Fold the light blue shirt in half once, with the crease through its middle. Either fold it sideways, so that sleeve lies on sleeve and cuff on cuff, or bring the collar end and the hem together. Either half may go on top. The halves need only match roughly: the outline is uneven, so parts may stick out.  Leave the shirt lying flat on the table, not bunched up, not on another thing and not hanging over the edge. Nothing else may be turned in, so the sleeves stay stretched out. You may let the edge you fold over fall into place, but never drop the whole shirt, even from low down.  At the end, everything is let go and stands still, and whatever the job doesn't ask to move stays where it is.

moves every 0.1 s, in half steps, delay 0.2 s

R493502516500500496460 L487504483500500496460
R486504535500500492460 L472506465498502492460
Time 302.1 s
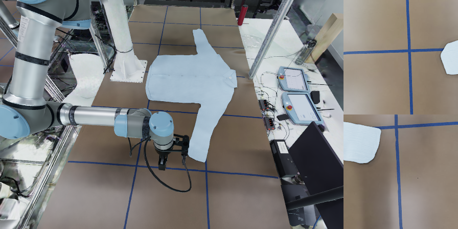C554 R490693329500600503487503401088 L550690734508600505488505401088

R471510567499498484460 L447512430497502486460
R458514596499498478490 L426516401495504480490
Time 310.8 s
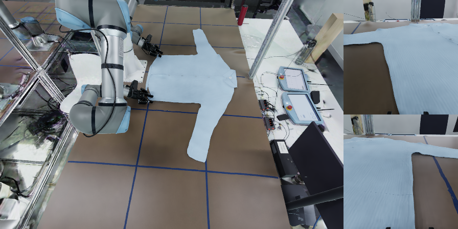C554 R464744459588547501501500400044 L478744591586547479476500403044

R498494498
R498496498
hold
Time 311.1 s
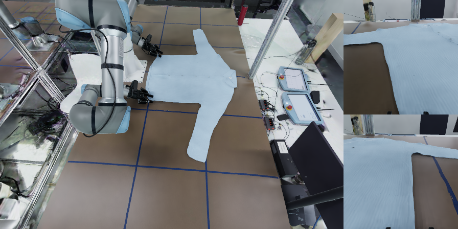C554 R465744459588547501501500400044 L478744591586547479476500403044

hold
hold
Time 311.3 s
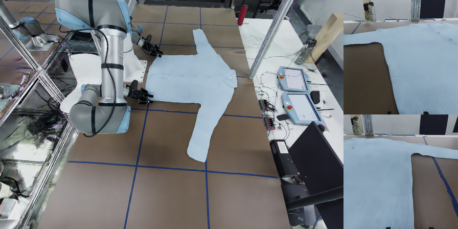C554 R465743459589547500501500400044 L478744591586547479476500403044

R498498502500500500460 L500498500500500500460
R498496502500500500460 L500498500500500500460
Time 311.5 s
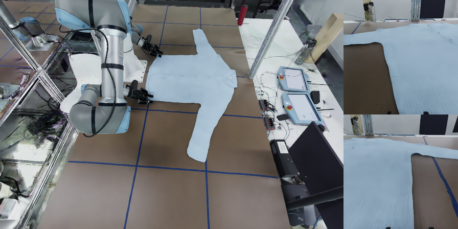C554 R465743458588547500501500400044 L478744591586547479476500403044

R498496502500500500460 L500498500500500500460
hold
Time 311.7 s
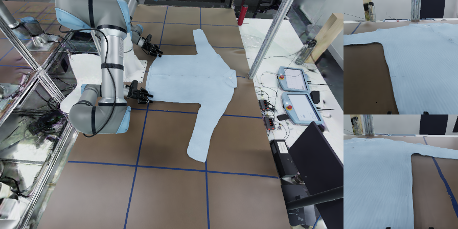C554 R464743459588547500501500400044 L478744591586547479476501403044

R500498500500500500473 L500498500500500500464
R500498500500500500487 L500500502500500500479
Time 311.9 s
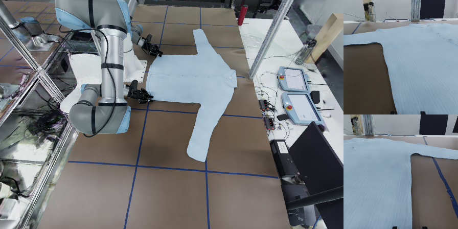C554 R464743459589547501501500400013 L478743591586547479476500403022

R500502496498500500490 L500502504502500500486
R500502496498500500490 L500502504502500500486
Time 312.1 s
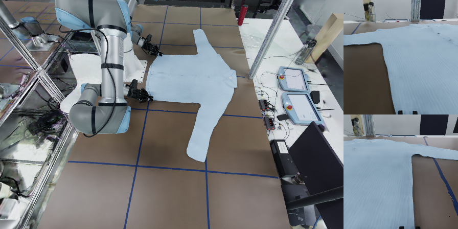C554 R464742459589546501501501400011 L478743590586547479476500403015

R500502496498500500490 L500502504502500500486
R500502496 L500502504
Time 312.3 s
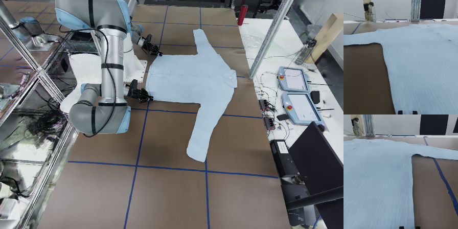C554 R464742459589546501501501400011 L478743590586547479476500403015

R500502496 L500502504
R500502496 L500504504
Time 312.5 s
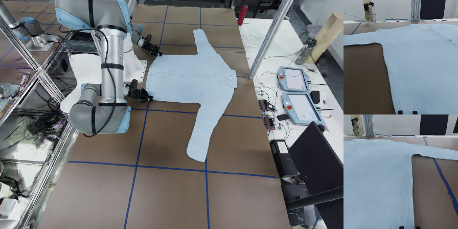C554 R464742459589546501501500400011 L478743590586547479476500403015

R500502496 L500504504
R500502496 L500504504
